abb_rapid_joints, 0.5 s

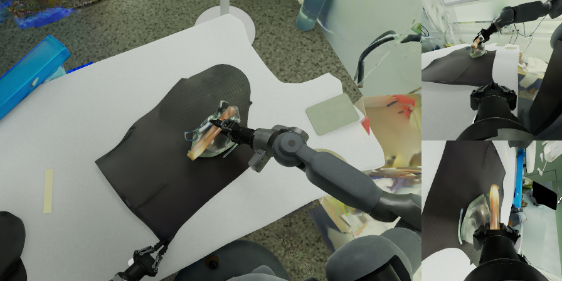R joints -69 41 7 105 -48 4 -25, 513 -206 85, 73 42 -55, 48 27 84, 32. L joints 16 -22 94 -106 -39 -24 -4, 257 89 10, 30 -82 -49, -94 -35 0, 9. Camera 159 -12 1159, 28 -14 -95, -45 -89 0
T_ROB_R: MoveAbsJ [-68.9,41.0,6.8,105.4,-48.4,3.7,-24.8], vmax, fine, tool0;
T_ROB_R: g_MoveTo 32.4;
T_ROB_L: MoveAbsJ [16.1,-22.3,94.0,-105.7,-38.6,-24.2,-3.7], vmax, fine, tool0;
T_ROB_L: g_MoveTo 8.9;

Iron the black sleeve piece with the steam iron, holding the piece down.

T_ROB_R: MoveAbsJ [-69.0,46.2,1.9,110.2,-53.3,-1.8,-27.7], vmax, fine, tool0;
T_ROB_R: g_MoveTo 19.1;
T_ROB_L: MoveAbsJ [16.1,-22.2,94.1,-105.8,-38.6,-23.8,-3.5], vmax, fine, tool0;
T_ROB_L: g_MoveTo 0.0;
